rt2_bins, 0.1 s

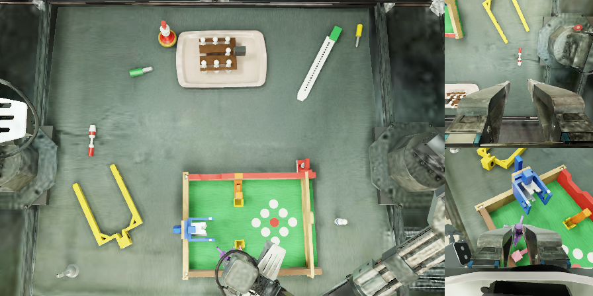R -205 -28 88, 36 60 -72, 87 -49 2, 10. L 2 295 338, 0 0 -100, 0 100 0, 22. Camera -116 -4 858, 18 -2 -98, 0 -100 2

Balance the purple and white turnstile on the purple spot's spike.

0 128 128 126 128 128 128 255 128 128 128 128 128 128 146
